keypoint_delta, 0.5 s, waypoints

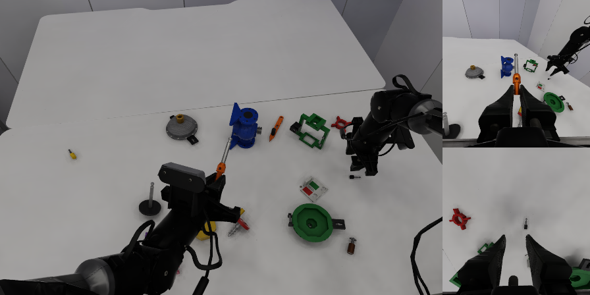R 329 630 439, 4 99 13, 0 13 -99, 36. L -8 506 304, 43 35 83, 90 -17 -39, 9. Camera 688, 0 80 60, 100 0 0

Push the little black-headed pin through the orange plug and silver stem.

R506514497492508475487495465 L500500500492501504508498496
